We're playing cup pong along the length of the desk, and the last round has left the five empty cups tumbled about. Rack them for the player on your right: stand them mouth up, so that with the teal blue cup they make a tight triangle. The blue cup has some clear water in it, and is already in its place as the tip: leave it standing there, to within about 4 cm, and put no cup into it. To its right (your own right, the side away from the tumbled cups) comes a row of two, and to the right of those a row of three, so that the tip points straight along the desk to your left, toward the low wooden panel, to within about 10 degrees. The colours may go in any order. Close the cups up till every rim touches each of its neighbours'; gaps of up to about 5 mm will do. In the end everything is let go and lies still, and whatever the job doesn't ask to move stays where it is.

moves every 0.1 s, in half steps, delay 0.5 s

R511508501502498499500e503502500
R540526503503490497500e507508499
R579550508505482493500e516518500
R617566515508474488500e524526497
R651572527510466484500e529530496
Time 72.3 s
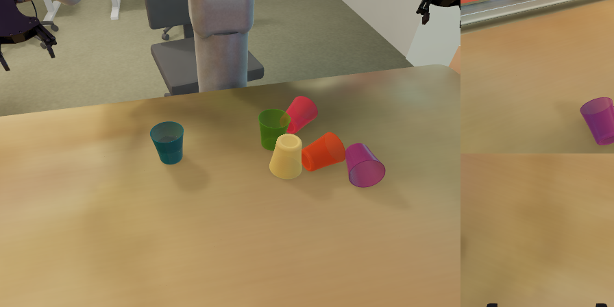C544 R407572386546558433417502444071e383573498 L615573426482559421402497520071e592577535

R675568538507462481500e533532495
R687556552506460479500e536534495
R686540563504460478500e537532494
R673522566501462477500e536530492
R650508565500466479500e532526494
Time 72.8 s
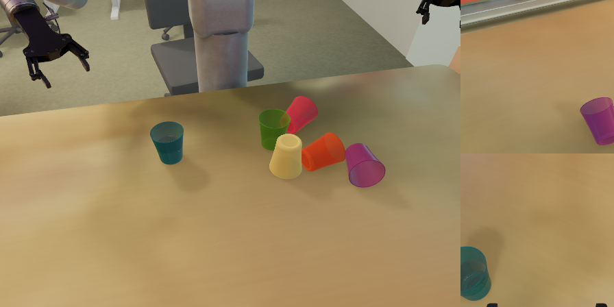C544 R420581387556558441424507435071e386576498 L615573426482559421402497520071e592577535

R617498554500474484500e526518493
R571494536499484490500e516512497
R529496515499494496500e507504499
R507498502
hold
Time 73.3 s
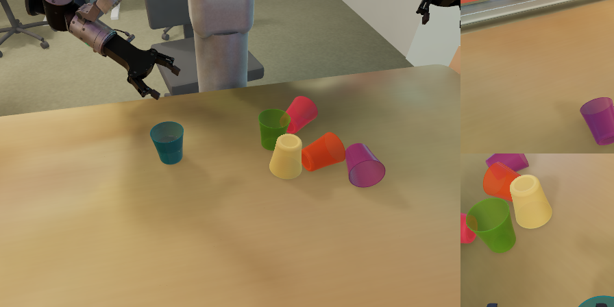C544 R468594402583546469456522413071e395584497 L615573426482559421402497520071e592577535

hold
hold
R507498502e503502497
R520496501499496498500e505504488
R537492502497490497500e506508471
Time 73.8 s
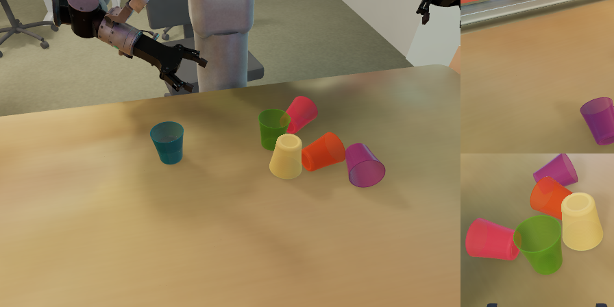C544 R480594408588541477465524409071e398586495 L615573426482559421402497520071e592577535

R555486502497484497500e510512454
R571482505497480497500e514512440
R582480508496476498500e516510427
R590482514493474501500e517506419
R594482522491470505500e519500409
R593486527489468509500e522494401
R589492531486466515500e522484395
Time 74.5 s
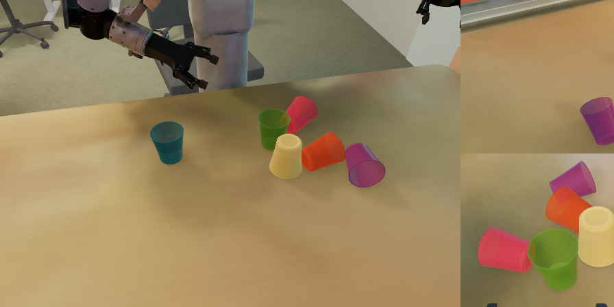C544 R489592409590540484473524407071e399587489 L615573426482559421402497520071e592577535

R580502533485466519500e524474394
R567512531483468523500e522464395
R554524528481470527500e521454396
R538534519477472531500e520444402
R522542507475476535500e520436408
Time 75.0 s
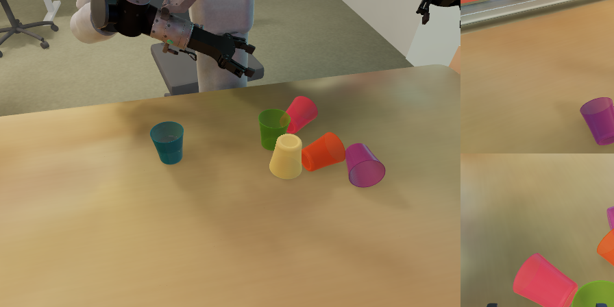C544 R512589414590543504497517402071e404588468 L615573426482559421402497520071e592577535

R505546493475480535500e517432416
R490546480475484535500e515428426
R478546469475488535500e513428436
R470542460474492534500e511430445
R463538452477494531500e509434455
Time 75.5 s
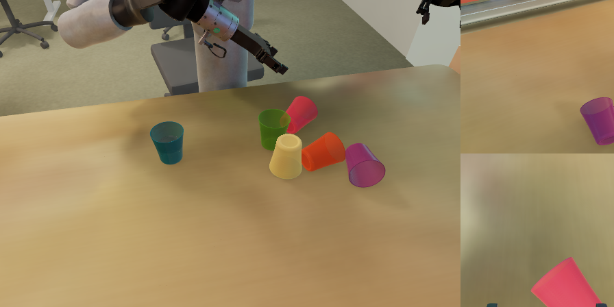C544 R527595422575564519521504402071e410578443 L615573426482559421402497520071e592577535

R462530454480496528500e506442465
R465522457483500523500e504452475
R474514467488500516500e501464483
R483506478492500509500e499478490
R491502489e499490496
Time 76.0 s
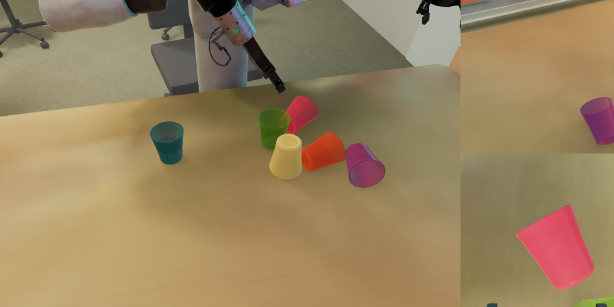C544 R523606417550586511533492406071e413561427 L615573426482559421402497520071e592577535

R496500495
hold
hold
hold
hold
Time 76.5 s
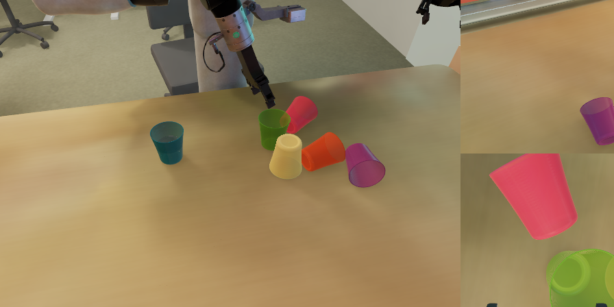C544 R517610409537593501536487408071e415552422 L615573426482559421402497520071e592577535

R500510497500500500460
R503518497500500500460
R504524499500500500469
R508524501500500500488
R510524502
R511522504
R510522505
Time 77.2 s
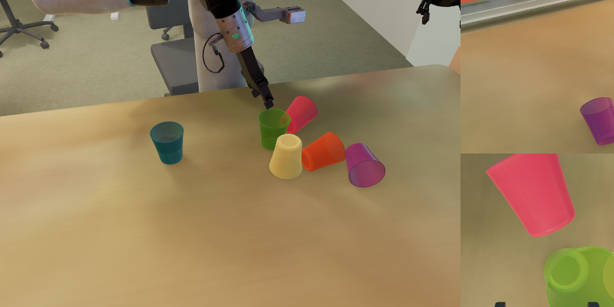C544 R516611408536593501536487407060e415552422 L615573426482559421402497520071e592577535

R511522504
R511522504
R510522502
R508518503
R508516503
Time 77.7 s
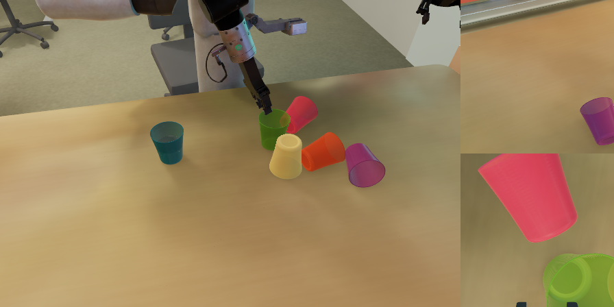C544 R518617408536593500535487407029e416555422 L615573426482559421402497520071e592577535

R505508503500498500471
R503504503500498500471
R503500503502498499483
hold
hold
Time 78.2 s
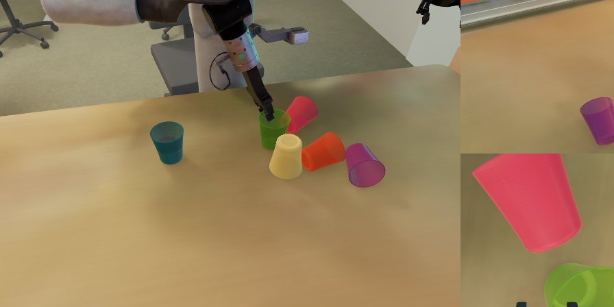C544 R520621408536593500535487407029e418557423 L615573426482559421402497520071e592577535

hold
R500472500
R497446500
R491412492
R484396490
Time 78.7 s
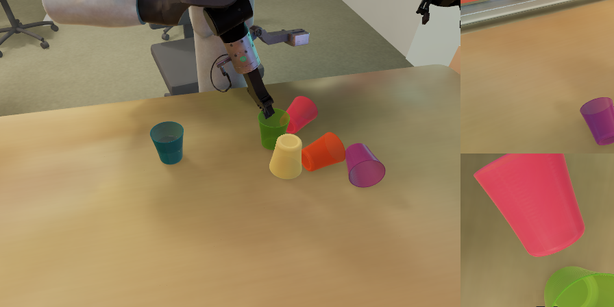C544 R520622408536593501536487408003e418557423 L615573426482559421402497520071e592577535

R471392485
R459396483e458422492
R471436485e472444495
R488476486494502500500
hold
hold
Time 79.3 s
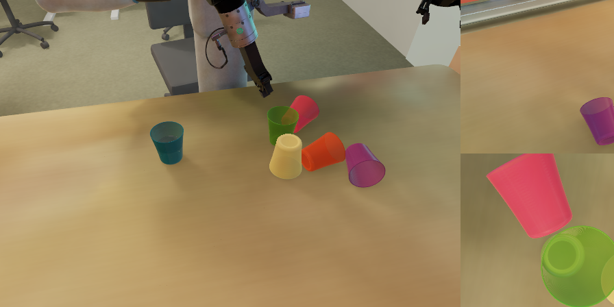C544 R518608409536593503536489407000e417550420 L615573426482559421402497520071e592577535

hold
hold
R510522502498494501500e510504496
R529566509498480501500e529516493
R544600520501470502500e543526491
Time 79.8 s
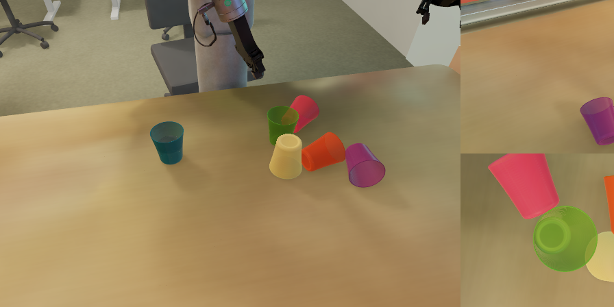C544 R513595407537593501536487407000e412541419 L615573426482559421402497520071e592577535

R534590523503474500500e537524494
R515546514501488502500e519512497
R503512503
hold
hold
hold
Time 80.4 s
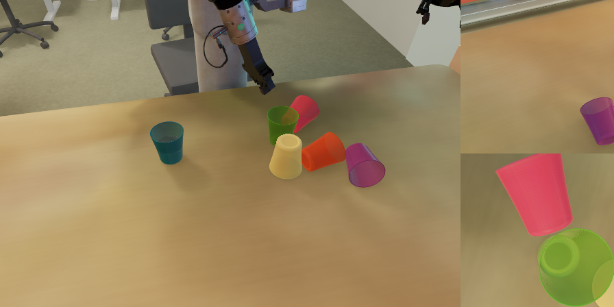C544 R519608409536593506548486414000e416543418 L615573426482559421402497520071e592577535

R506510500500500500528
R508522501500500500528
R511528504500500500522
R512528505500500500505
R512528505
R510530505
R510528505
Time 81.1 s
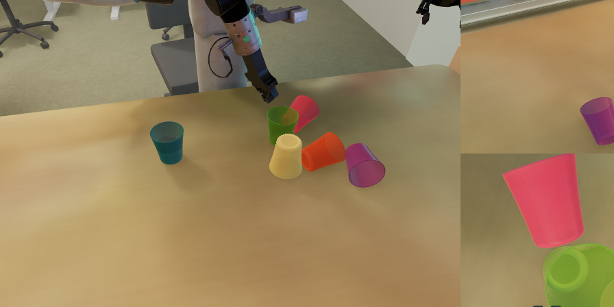C544 R520612409536593507551487415014e419545418 L615573426482559421402497520071e592577535

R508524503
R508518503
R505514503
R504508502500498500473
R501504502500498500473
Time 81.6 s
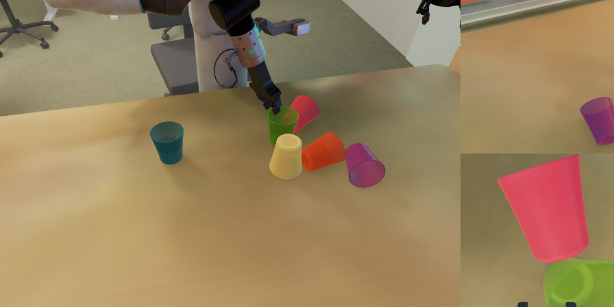C544 R523618410536593506551486415027e421549419 L615573426482559421402497520071e592577535

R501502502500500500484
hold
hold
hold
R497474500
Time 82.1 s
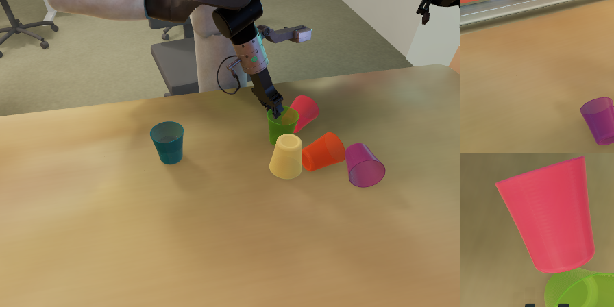C544 R524623410536593507551487415010e423550419 L615573426482559421402497520071e592577535

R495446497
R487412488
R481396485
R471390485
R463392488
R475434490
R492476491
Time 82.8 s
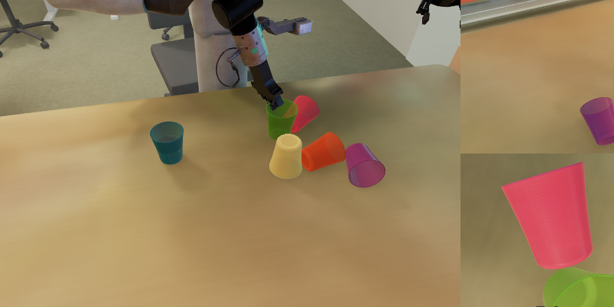C544 R523616411535593508551488415003e422547418 L615573426482559421402497520071e592577535

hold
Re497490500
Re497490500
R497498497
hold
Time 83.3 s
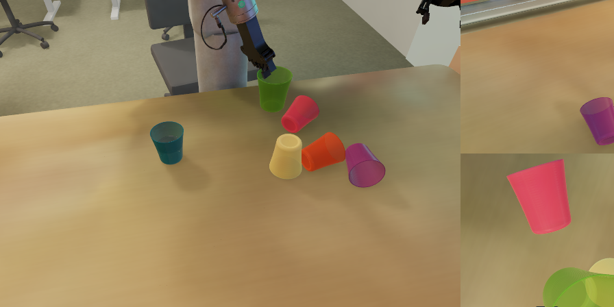C544 R517595409535593507551487415003e416537417 L615573426482559421402497520071e592577535

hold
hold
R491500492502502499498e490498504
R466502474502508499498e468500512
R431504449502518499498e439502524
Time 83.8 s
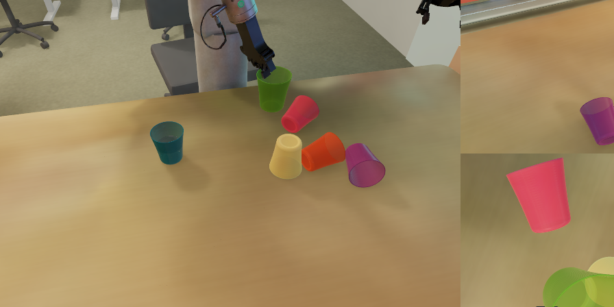C544 R517595409535593506551487415003e415536417 L615573426482559421402497520071e592577535

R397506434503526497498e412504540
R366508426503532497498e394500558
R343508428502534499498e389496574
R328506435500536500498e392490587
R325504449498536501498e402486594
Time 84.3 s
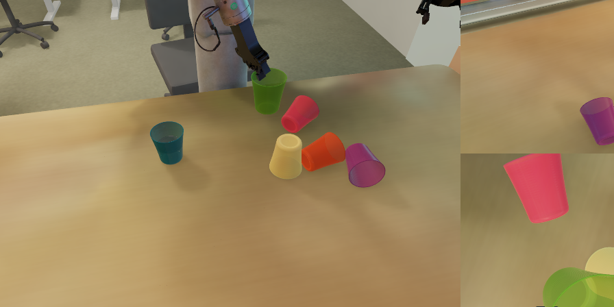C544 R514595407536593506549487414003e413535418 L615573426482559421402497520071e592577535

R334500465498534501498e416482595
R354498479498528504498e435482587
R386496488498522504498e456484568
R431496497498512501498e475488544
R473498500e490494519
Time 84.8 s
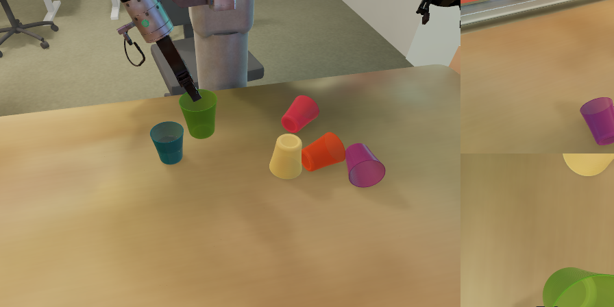C544 R476597388538592496522487403003e386534435 L615573426482559421402497520071e592577535

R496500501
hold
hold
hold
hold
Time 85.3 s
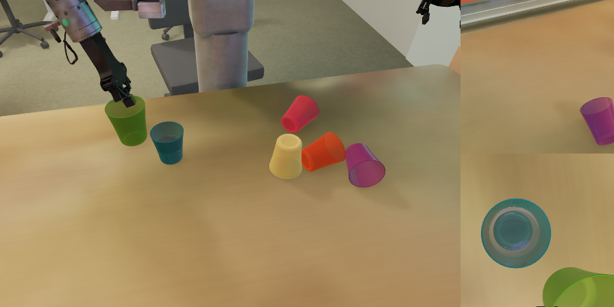C544 R448596384534593488504486401003e373531452 L615573426482559421402497520071e592577535

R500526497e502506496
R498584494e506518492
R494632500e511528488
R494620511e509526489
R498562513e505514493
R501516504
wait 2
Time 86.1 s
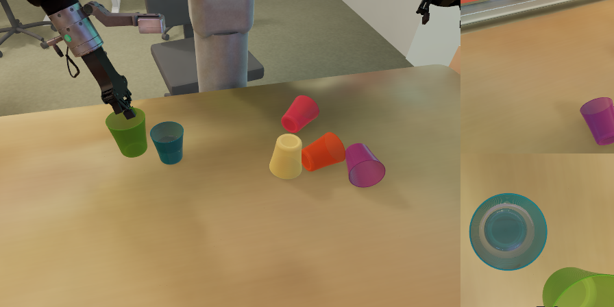C544 R447606382535593486504484401003e373532452 L615573426482559421402497520071e592577535

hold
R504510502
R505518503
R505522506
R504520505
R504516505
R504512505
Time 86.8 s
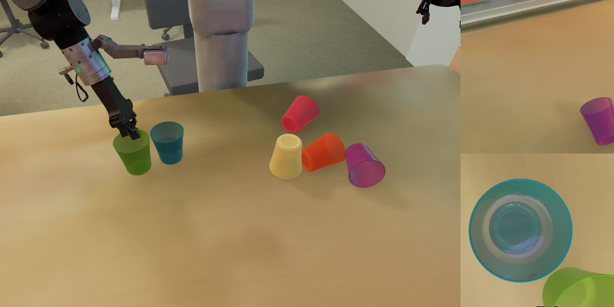C544 R447617384535593488504486401003e374535451 L615573426482559421402497520071e592577535

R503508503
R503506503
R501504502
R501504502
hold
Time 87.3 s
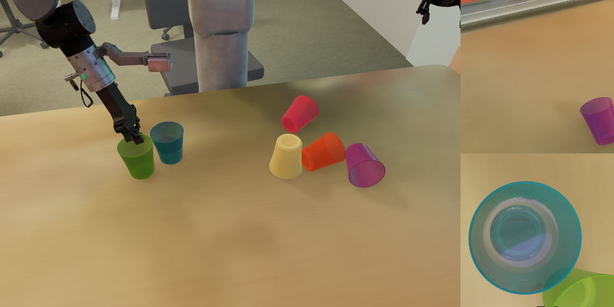C544 R448621384535593488504485401003e375536450 L615573426482559421402497520071e592577535

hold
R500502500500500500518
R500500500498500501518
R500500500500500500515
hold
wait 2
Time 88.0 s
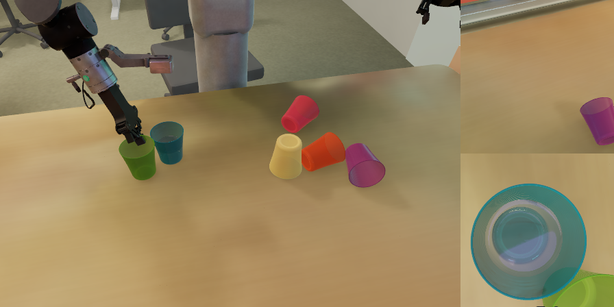C544 R448622385535593488504486401004e375537450 L615573426482559421402497520071e592577535

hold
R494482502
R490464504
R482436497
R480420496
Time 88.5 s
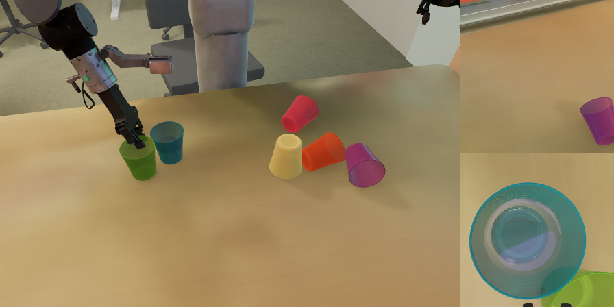C544 R448622385535593488504485401020e375536450 L615573426482559421402497520071e592577535

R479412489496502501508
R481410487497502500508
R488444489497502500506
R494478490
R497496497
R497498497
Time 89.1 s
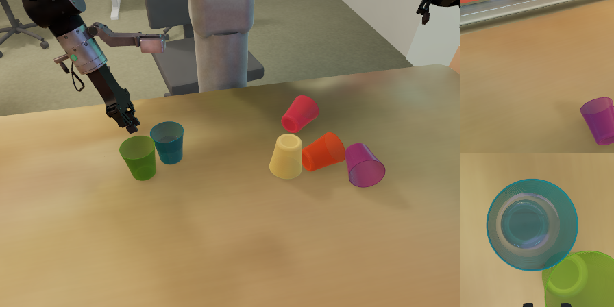C544 R445610386534593489504487401021e373533453 L615573426482559421402497520071e592577535

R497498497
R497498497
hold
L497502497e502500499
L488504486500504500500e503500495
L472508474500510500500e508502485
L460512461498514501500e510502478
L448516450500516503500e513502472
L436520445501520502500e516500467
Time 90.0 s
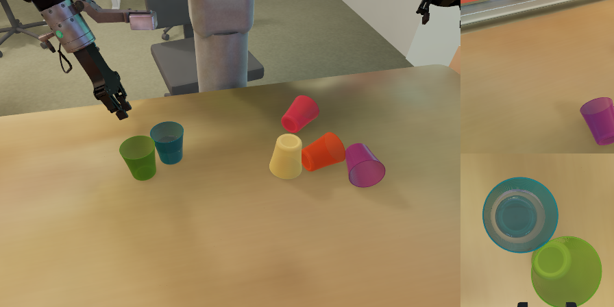C544 R443601385534593488504486401027e371531455 L615573426482559421402497520071e592577534

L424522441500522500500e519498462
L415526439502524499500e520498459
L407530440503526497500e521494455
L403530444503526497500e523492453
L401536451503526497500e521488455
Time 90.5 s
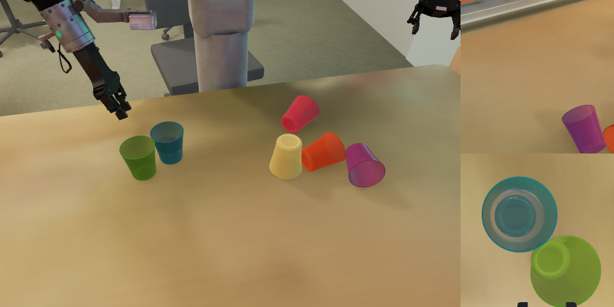C544 R443601385534593488503486401027e371531455 L606577417474559423405496530071e594577530

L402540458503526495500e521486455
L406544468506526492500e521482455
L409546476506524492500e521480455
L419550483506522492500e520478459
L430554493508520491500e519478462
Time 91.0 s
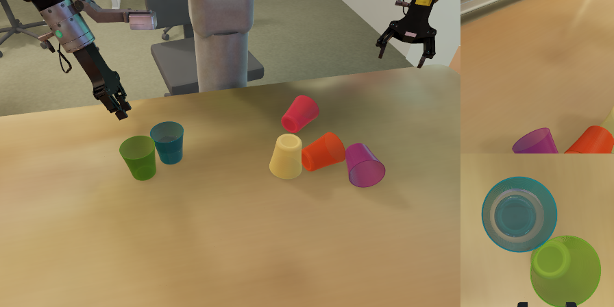C544 R443601385534593488503486401027e371531455 L583584403459560432413496549071e599576519

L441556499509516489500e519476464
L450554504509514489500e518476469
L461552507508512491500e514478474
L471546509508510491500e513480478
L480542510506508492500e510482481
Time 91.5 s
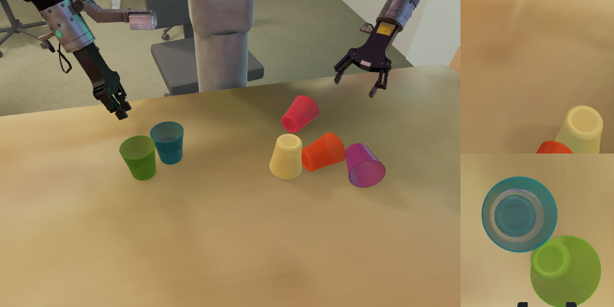C544 R443601385534593488503486401027e371531455 L562595396450565443424498565071e604572510

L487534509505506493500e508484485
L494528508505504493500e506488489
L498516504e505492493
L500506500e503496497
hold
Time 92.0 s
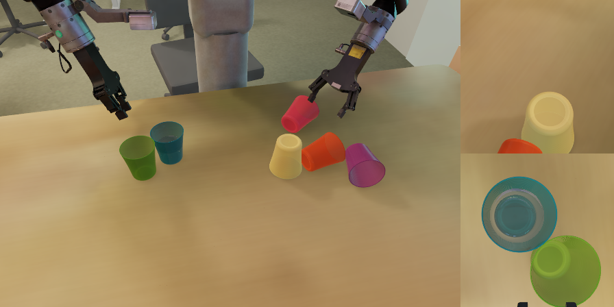C544 R443601385534593488503486401027e371531455 L550609398450574455432499574071e608567502

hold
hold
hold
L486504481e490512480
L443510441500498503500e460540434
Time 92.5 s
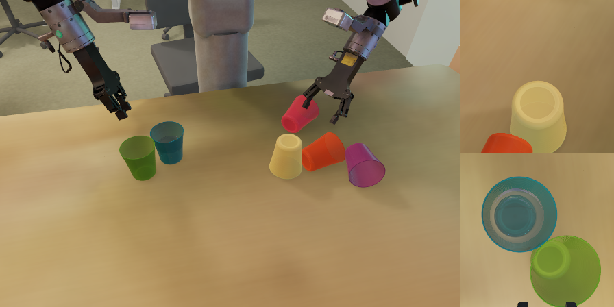C544 R443601385534593488503486401027e371531455 L548614399452577458434500575071e608565499

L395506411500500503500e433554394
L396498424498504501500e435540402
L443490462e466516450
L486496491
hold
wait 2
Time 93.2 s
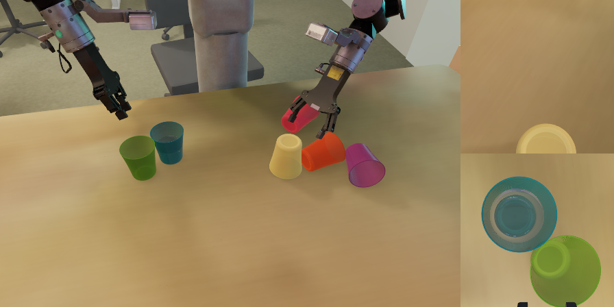C544 R443601385534593488503486401027e371531455 L536616388452577458434499575071e602571489

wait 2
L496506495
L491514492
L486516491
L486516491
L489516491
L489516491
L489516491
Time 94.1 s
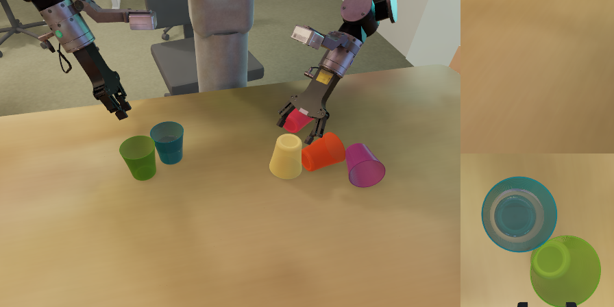C544 R443601385534593488503486401027e371531455 L532615384451576458434500575071e598573483

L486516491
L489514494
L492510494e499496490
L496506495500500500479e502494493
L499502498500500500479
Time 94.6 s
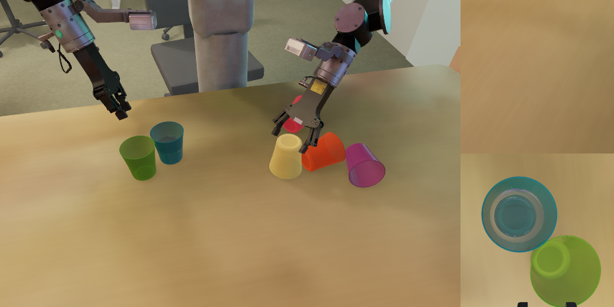C544 R443601385534593488503486401027e371531455 L529620382451576458434500575071e595575481

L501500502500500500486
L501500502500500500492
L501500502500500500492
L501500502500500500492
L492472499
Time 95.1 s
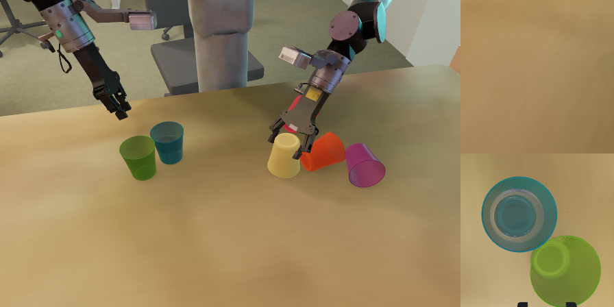C544 R443601385534593488503486401027e371531455 L527622380451576457434500575061e594575479

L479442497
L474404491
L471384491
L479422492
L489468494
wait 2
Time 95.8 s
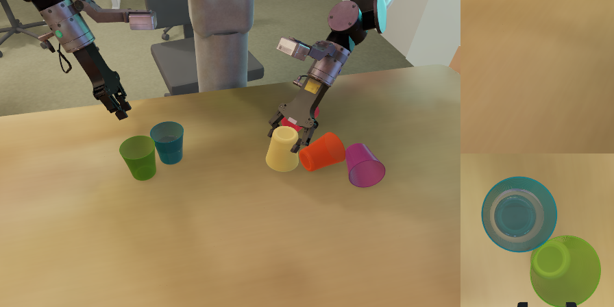C544 R443601385534593488503486401027e371531455 L525616380452577458434500575059e594574477

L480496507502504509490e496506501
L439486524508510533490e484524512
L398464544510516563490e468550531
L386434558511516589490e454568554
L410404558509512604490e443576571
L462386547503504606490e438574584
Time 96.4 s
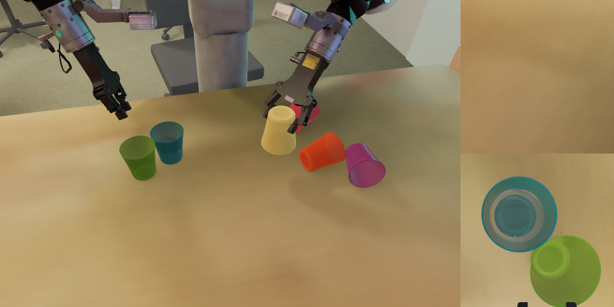C544 R443601385534593488503486401027e371531455 L522604380451576458434500575058e593573474

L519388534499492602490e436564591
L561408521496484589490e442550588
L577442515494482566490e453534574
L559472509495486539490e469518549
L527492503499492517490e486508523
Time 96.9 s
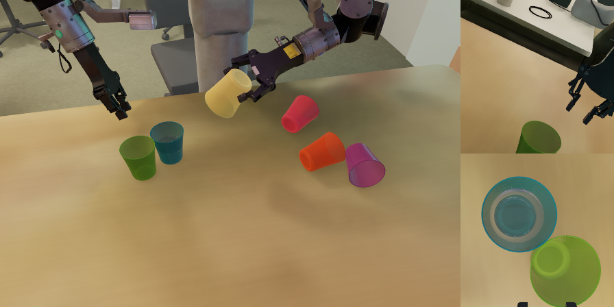C544 R443601385534593488503486401027e371531455 L499585392408527471462457582058e584584484

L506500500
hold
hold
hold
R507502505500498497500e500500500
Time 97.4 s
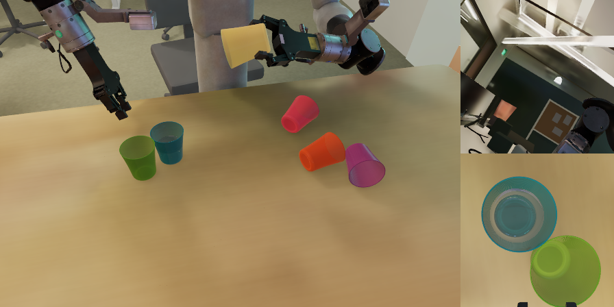C544 R443601385534593488503486401027e371531455 L511567397412470462484445582058e573594500

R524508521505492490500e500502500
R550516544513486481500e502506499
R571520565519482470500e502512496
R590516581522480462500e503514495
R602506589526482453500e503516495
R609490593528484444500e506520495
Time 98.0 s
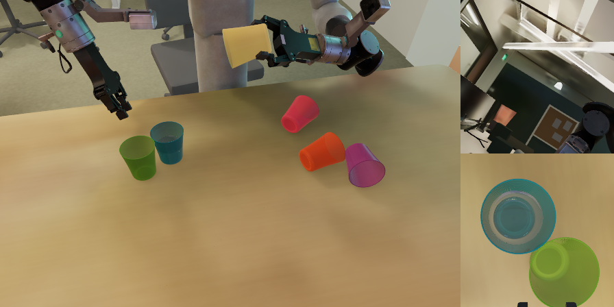C544 R445601385536592488504486401027e371531455 L511567397413469462484445582058e572595501

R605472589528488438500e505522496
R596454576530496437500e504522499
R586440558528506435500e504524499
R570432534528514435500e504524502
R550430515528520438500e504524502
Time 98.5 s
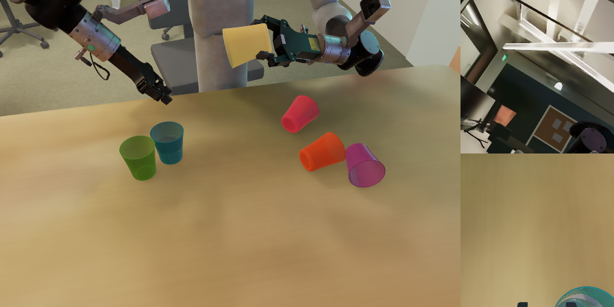C544 R466602403566574510517499401027e372534455 L511567397413469462484445582058e572595501

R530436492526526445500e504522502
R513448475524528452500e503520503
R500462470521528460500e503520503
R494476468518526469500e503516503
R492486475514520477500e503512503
